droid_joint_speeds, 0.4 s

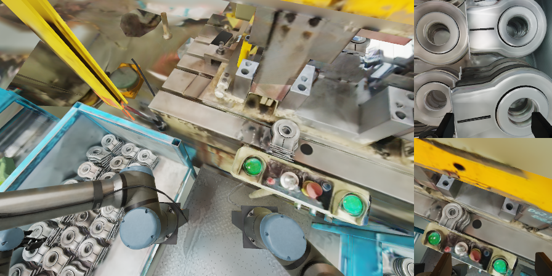R joints -137 -77 -43 -132 110 -45, 154 -448 1013, 47 1 -88, 2 -100 0, 87. L joints 22 -136 -101 -30 85 -48, -100 868 171, 4 11 -99, 33 94 11, 83. Camera 71 2 1055, 41 3 -91, 4 -100 -2

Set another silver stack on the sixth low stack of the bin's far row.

[0.00, 0.00, 0.00, 0.00, 0.00, 0.00, 0.00, 0.00, 0.01, 0.00, -0.01, 0.00, 0.00, 0.06]
